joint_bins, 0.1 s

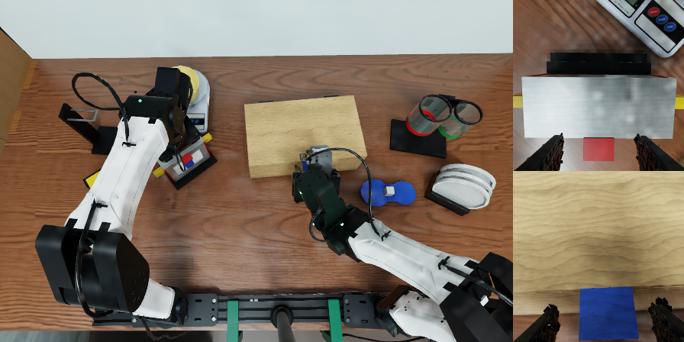R joints 41 85 32 13 27 21, 331 -75 99, 81 8 -58, 9 -100 -1, 51. L joints -7 99 84 -61 -13 -43, 373 245 155, 25 20 -95, 62 -78 -1, 41. Camera 64 34 799, 35 3 -94, 1 -100 -3

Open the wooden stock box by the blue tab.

128 128 127 129 128 128 127 128 128 128 128 128 128 120
